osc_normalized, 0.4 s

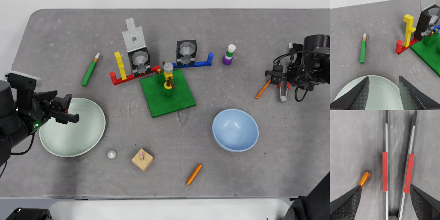R 445 -388 46, 45 -7 -89, -19 -98 -2, 57. L 288 254 218, 79 -22 -57, -27 -96 0, 33. Camera -9 14 713, 46 -1 -89, -1 -100 0

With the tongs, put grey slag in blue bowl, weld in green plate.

[0.014, -0.039, -0.058, -0.016, -0.006, -0.050, -0.39, 0.000, 0.000, 0.000, 0.000, 0.000, 0.000, 0.19]
